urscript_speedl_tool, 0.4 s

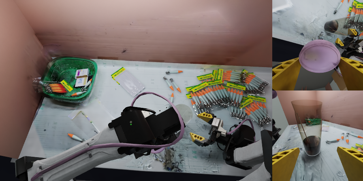R 277 713 230, -86 6 50, 50 -1 86, 94. L 63 554 122, 26 96 13, 89 -29 36, 87. Camera 804, 0 86 50, 100 0 0

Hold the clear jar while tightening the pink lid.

speedl(in_tool([0.000, -0.001, 0.000, 0.00, 0.00, 0.00]), a=5) # right
rq_move(0) # right
speedl(in_tool([0.001, 0.000, 0.000, -0.01, -0.01, 0.00]), a=5) # left
rq_move(65) # left
